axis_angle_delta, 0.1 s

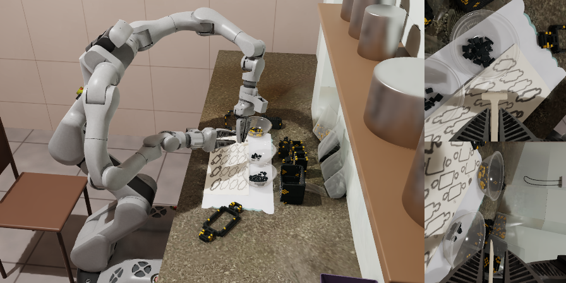R 454 103 151, 78 57 -28, 15 27 95, 26. L 490 78 159, -10 -30 -95, -59 -75 30, 11. Camera 532 -1551 1262, -9 82 -56, 99 10 0

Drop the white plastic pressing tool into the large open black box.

right position: -0.1 0.0 -0.2; rotation: 0.05 1.00 -0.01 0.5; gripper: 1.5
left position: 0.0 0.0 0.0; rotation: 0.59 -0.80 0.04 0.1; gripper: 0.8
